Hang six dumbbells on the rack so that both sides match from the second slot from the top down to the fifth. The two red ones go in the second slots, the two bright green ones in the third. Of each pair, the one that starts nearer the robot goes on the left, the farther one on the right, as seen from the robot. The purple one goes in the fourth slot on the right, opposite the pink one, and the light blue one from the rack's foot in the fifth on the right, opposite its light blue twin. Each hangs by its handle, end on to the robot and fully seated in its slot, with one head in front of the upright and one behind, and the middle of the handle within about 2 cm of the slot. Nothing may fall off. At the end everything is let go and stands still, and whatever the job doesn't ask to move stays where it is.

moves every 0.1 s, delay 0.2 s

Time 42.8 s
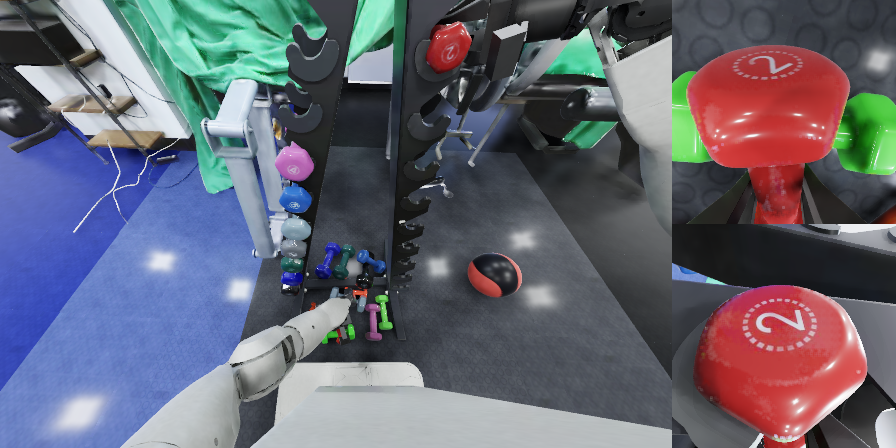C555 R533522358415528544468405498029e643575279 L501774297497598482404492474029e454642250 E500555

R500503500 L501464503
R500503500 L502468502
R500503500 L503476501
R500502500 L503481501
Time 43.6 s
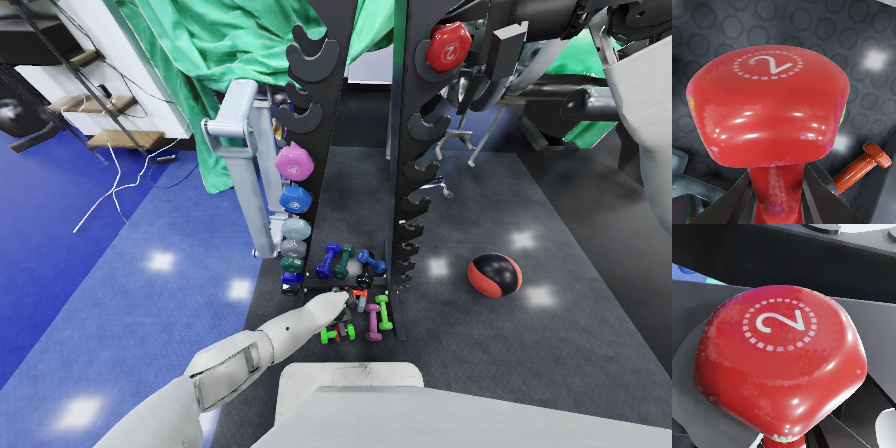C555 R533522358415528544468405498029e643575279 L499756298497598482404492473029e435641247 E500555

R500502499 L504497503
R500502500 L503498502
R500503500
R500503500
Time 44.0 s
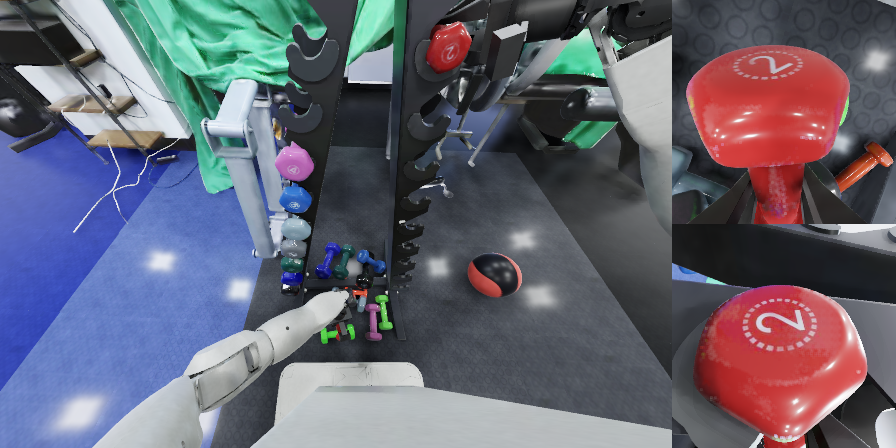C555 R533522358415528544468405498029e643575279 L500755298498598482404493473029e435641247 E500555

R500503499
R500502499499500500516 L495493502
R500502500499500500516 L491485503
R510500498499500500515 L485470504500501499490
R516491493 L476460504500502499490
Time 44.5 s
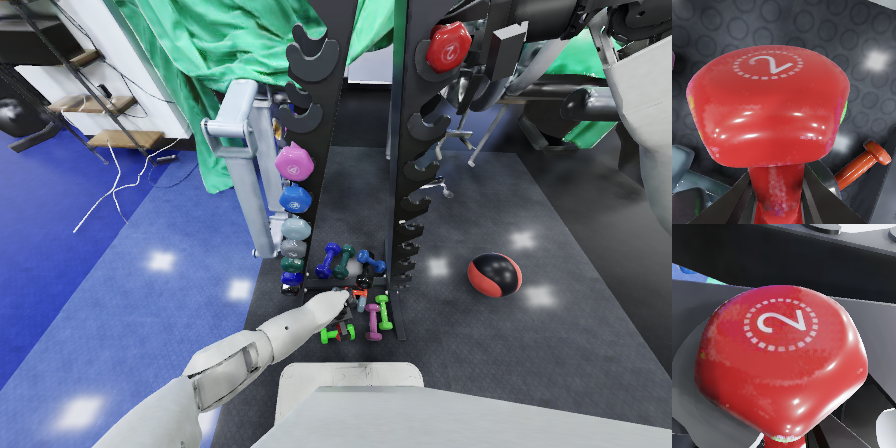C555 R533523358415530544466406499035e644575279 L500752298498598482404493473029e433640247 E500555

R534490488 L468450502500503497490
R547491485 L466444502500504496490
R548509481500499498500 L467439499499505495490
R530518485500499496500 L479463499500504497490
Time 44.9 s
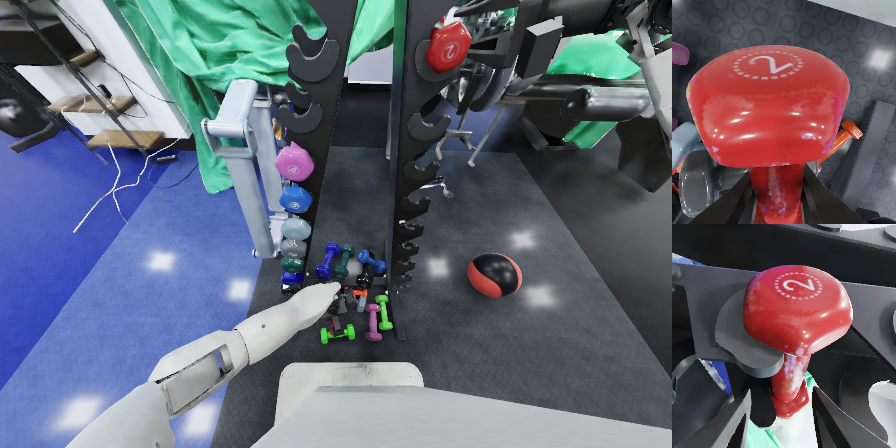C555 R543520356415530544466406499043e649573273 L493735300501598482403496476029e419636245 E500555

R524528483498498495500 L481463499500504497490
R517522484498497497500 L491478497499502498490
R519536479499496491500 L493460497499503494490
R518550475499495486500 L480449502500504495490
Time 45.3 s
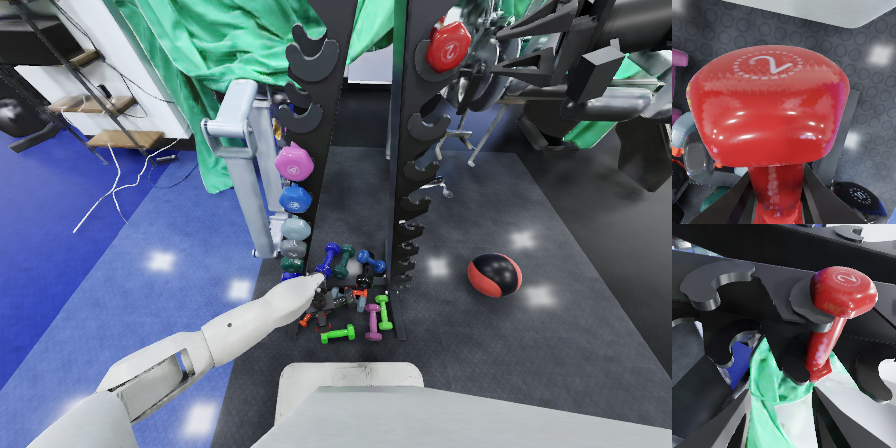C555 R556525350417535543460408497043e659569259 L483720300502598481402498480029e405630244 E500555

R511563472498494482500 L478434500500505493490
R505566475496494482500e509495475 L472434505501504494490
R494566475495493484500e502506488 L474435505500503494490
R489568476494493485500 L478434502500503493490
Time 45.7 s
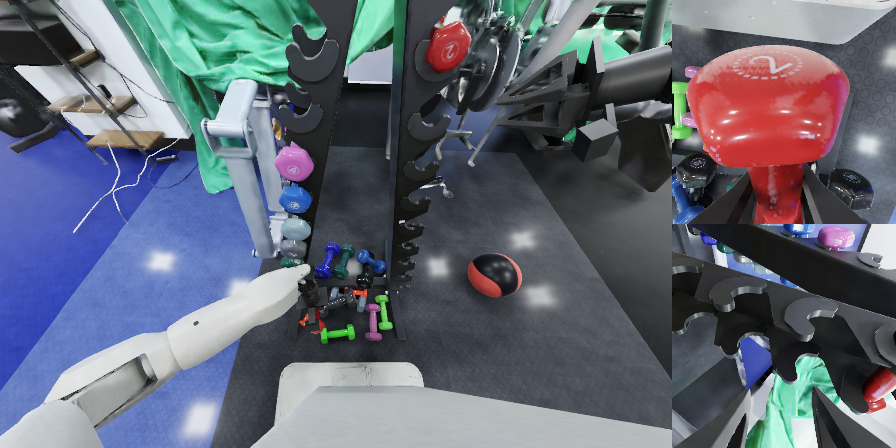C555 R565545340425554538440420494043e667562243 L479697298511597478401508486029e392620242 E500555

R486566477494494486500 L480435502500502493490
R483565478494496487500 L479435503500502493490
R480564479492497490500 L480434506501501493490
R478565479491497492500 L480433508502499493490
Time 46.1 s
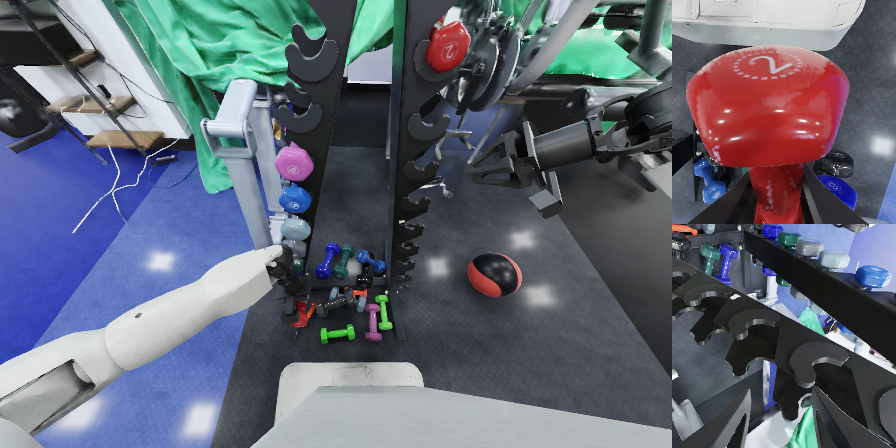C555 R563569333437572529424435493043e667564240 L471674298517596477402515490029e379608242 E500555

R477566480491499493500 L480433510502498493490e470451499
R476565481491500494500 L481434510501498492490e473451498
R476566480490501495500 L482433514502497492490
R476566481490502496500 L483432517504496491490
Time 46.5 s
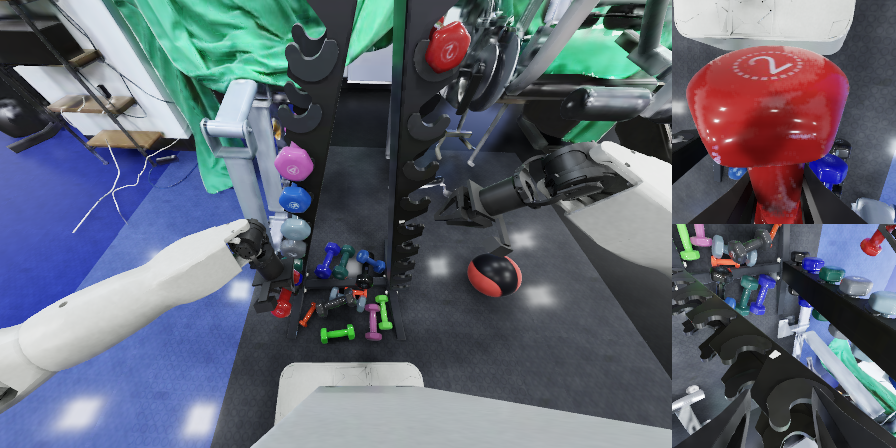C555 R558600324452586519413451497043e663576243 L464645300528593476404526490029e367590241 E500555

R477567482490504497500 L484433518504496491490
R477567483490505498500 L485435517503496490490
R479569483491506497500 L485435521505495490490
R480570483492506497500 L486434524506493489490
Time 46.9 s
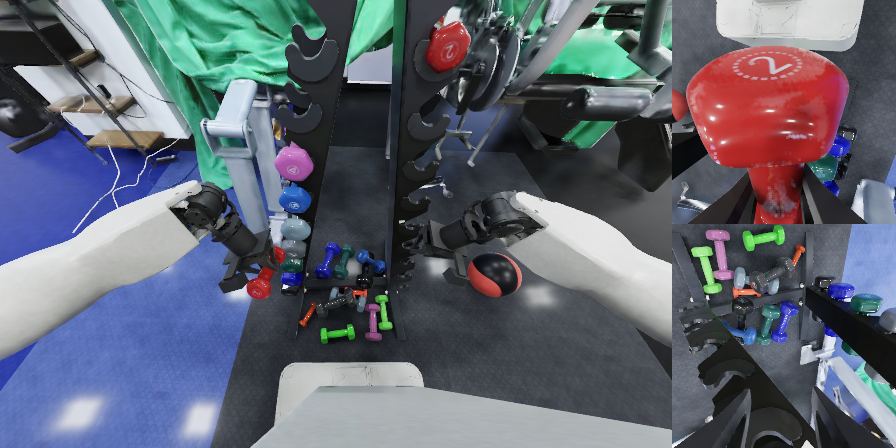C555 R551626317461591510408460506043e656589244 L458619304539590480408537488029e360573239 E500555

R480570483494506497500 L487434526506493488490
R481571483495506496500 L487435528506493487490
R482571483497505495500 L489436531506492486490
R482570484498504494500 L491435532507492485490
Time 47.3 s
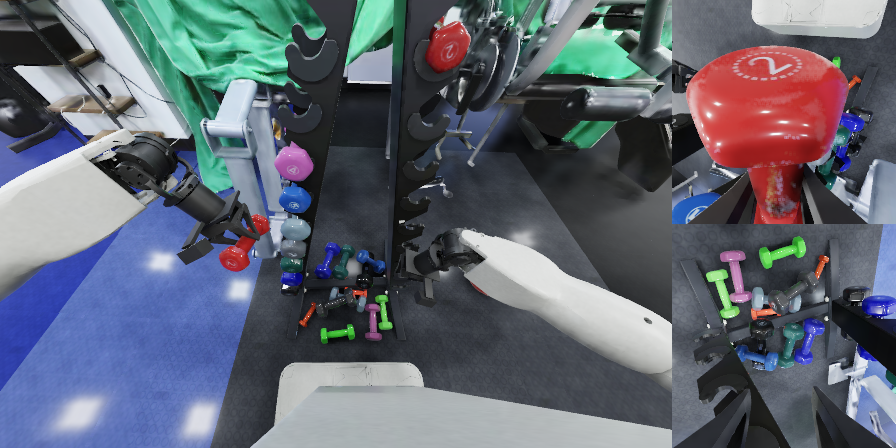C555 R547654312470595505406470516043e649603242 L453594312551585489414550486029e356562235 E500555

R483570485501502492500e470538489 L493435534508493485490
R483570486502501491500e468537490 L494435535509493484490e502501507
R482570485503500490500 L498434537510493482490
R483570485504498489500 L502438537509493481490
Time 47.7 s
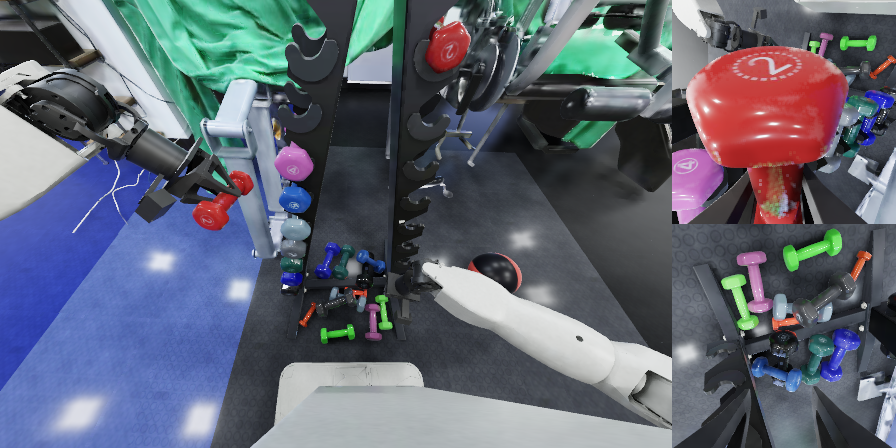C555 R544682307485598508403484518043e639616239 L449571322564577501424563485029e355557235 E500555

R485568489506497488500 L506444537508494482490
R486567490505497489500 L507438539510494481490
R487569490505496489500 L513430541512494479490
R487570490505496490500 L517432540512495480490e524529546
